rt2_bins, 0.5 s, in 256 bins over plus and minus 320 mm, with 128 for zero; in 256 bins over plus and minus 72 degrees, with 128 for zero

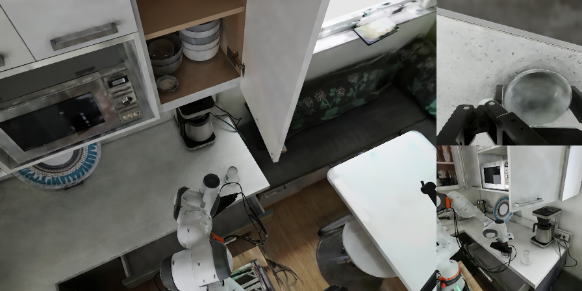R 416 -117 15, 18 4 -98, -25 97 -1, 71. Camera -164 77 1529, 48 -22 -85, -41 -91 0

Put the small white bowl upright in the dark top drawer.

0 105 96 135 128 128 118 167
